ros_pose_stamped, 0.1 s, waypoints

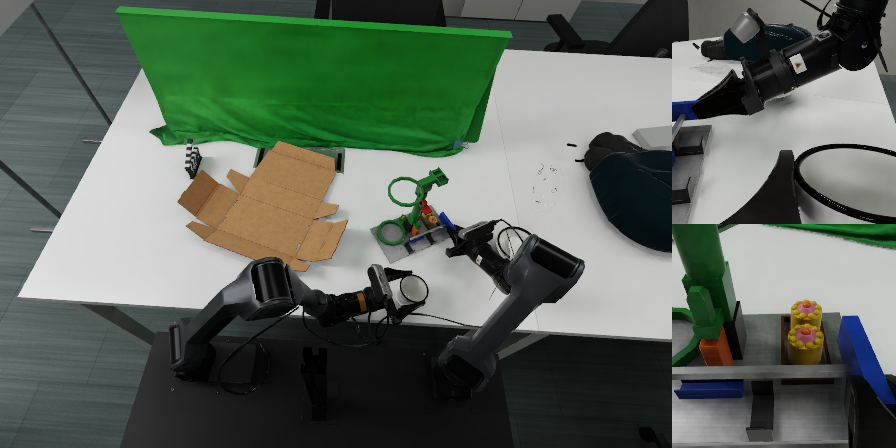R 391 -342 39, 81 44 -38, 48 -88 0, 11. L 186 -210 77, 34 -94 -5, -94 -34 -1, 76. Camera -167 -20 934, 52 2 -85, 7 -100 2
right_pose: {position: {x: 0.3914, y: -0.3421, z: 0.0390}, orientation: {x: -0.806, y: -0.203, z: -0.539, w: 0.139}}
right_gripper: {position: 0.0108}
left_pose: {position: {x: 0.1861, y: -0.2098, z: 0.0775}, orientation: {x: 0.591, y: -0.419, z: 0.565, w: 0.394}}
left_gripper: {position: 0.0764}

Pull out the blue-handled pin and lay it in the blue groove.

right_pose: {position: {x: 0.3940, y: -0.3432, z: 0.0408}, orientation: {x: -0.805, y: -0.206, z: -0.541, w: 0.134}}
right_gripper: {position: 0.0000}
left_pose: {position: {x: 0.1908, y: -0.2117, z: 0.0756}, orientation: {x: 0.589, y: -0.415, z: 0.567, w: 0.399}}
left_gripper: {position: 0.0357}
